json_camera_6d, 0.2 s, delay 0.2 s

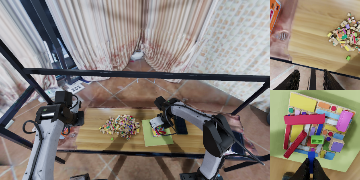R 190 245 816, 0 68 74, -34 -69 63, 6. L -301 168 643, -7 36 93, 98 -13 12, 31. Camera 843, 1 -67 -74
{"right": {"position": [0.190, 0.245, 0.816], "rotation": [-0.939, 0.253, -0.234, -0.345, -0.692, 0.634], "gripper": 0.006}, "left": {"position": [-0.301, 0.168, 0.643], "rotation": [-0.163, -0.924, 0.345, 0.984, -0.127, 0.124], "gripper": 0.031}}

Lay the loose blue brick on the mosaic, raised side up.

{"right": {"position": [0.191, 0.248, 0.822], "rotation": [-0.938, 0.258, -0.229, -0.345, -0.693, 0.633], "gripper": 0.003}, "left": {"position": [-0.300, 0.168, 0.643], "rotation": [-0.163, -0.924, 0.345, 0.984, -0.127, 0.125], "gripper": 0.030}}
